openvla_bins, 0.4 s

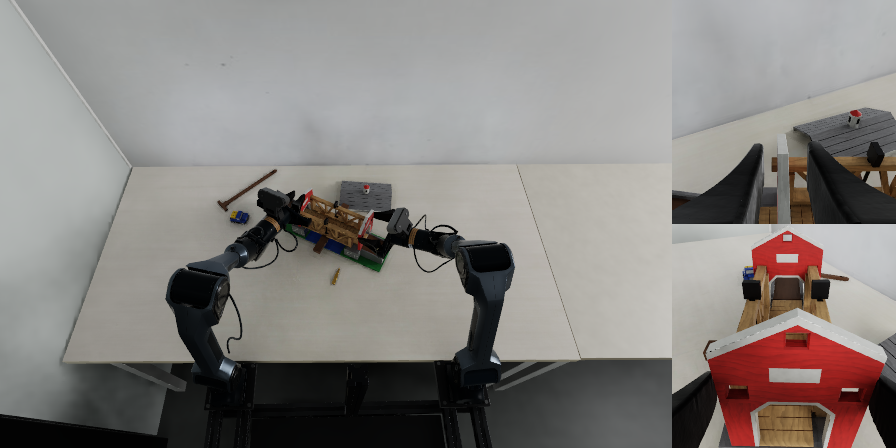R 99 11 1111, -86 -22 47, 45 -75 48, 92. L -113 -76 1086, 44 -60 67, 89 37 -25, 25. Camera 1070, -1 -53 -85

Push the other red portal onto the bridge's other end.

128 128 128 129 128 128 131 128 128 128 128 128 128 67
